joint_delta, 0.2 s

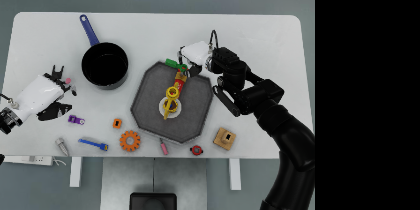R joints 96 -20 -24 57 -45 16 -4, 528 -85 118, -24 52 -82, 92 40 -2, 23, tips -54 115 196, -56 176 187, -64 128 153, -84 130 144, -104 131 134. L joints -94 84 15 -109 74 -4 -14, 381 237 231, -3 -67 -75, 88 -38 30, 27, tips 38 127 192, 44 182 195, 56 131 159, 76 135 150, 96 137 141. Camera 181 -6 993, 24 0 -97, 2 -100 0

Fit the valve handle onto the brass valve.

R455550481430464476532477t500499500i500500500 L525494524594498462452506t500500500i500499500
